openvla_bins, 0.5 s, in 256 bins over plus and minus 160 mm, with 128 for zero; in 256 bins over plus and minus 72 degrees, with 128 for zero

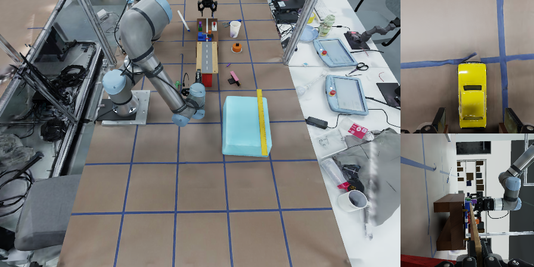R -9 -370 1233, 2 -87 49, -1 -49 -87, 7. L 53 -891 1559, 1 49 87, 100 4 -4, 70. Camera 997, -1 -49 -87

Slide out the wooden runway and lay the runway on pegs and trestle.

128 132 134 128 128 128 0 128 128 128 128 128 128 204
